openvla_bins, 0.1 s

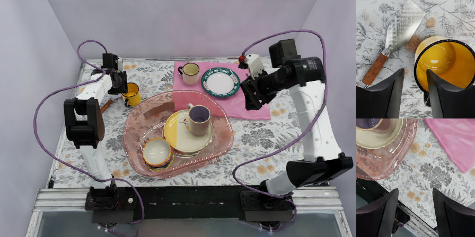R 253 -60 792, -37 13 92, 72 -59 37, 50. L -272 -129 1099, -3 -4 100, 100 -9 3, 34. Camera 958, -2 -51 -86

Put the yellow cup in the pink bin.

128 128 128 128 128 128 140 128 128 128 128 128 128 44
